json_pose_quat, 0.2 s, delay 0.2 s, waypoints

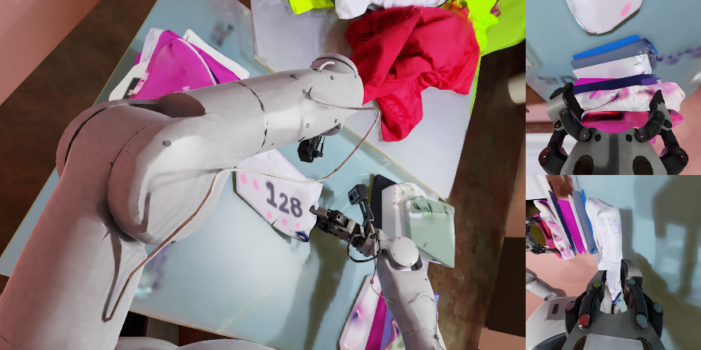R 421 -302 41, 26 85 -46, -14 -44 -89, 21. L 485 4 172, -1 0 -100, -99 16 1, 121. Camera 210 285 807, 28 -46 -84, 23 -82 52
{"right": {"position": [0.421, -0.302, 0.041], "rotation": [0.513, -0.846, 0.128, -0.076], "gripper": 0.021}, "left": {"position": [0.485, 0.004, 0.172], "rotation": [0.002, 0.648, -0.762, -0.003], "gripper": 0.121}}

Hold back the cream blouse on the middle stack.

{"right": {"position": [0.412, -0.318, 0.038], "rotation": [0.513, -0.845, 0.130, -0.079], "gripper": 0.000}, "left": {"rotation": [0.004, 0.651, -0.759, -0.002]}}
